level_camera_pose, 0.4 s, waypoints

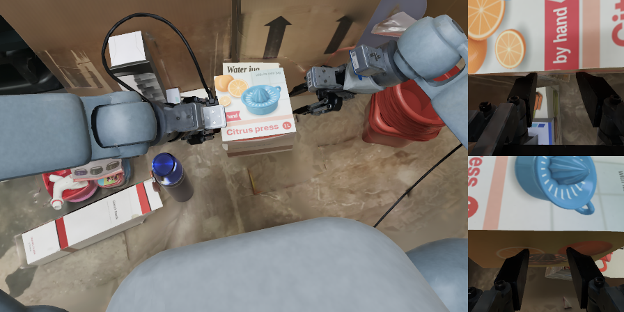R 125 756 338, -64 77 2, -14 -13 98, 36. L -34 768 308, 44 82 37, 15 34 -93, 36. Camera 1180, 0 96 28, 100 0 0
R531689335436577502486487598036 L492692327544582537515534407036

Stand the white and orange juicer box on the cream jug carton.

R529687345435576501486487598036 L495688338547580538514535407036
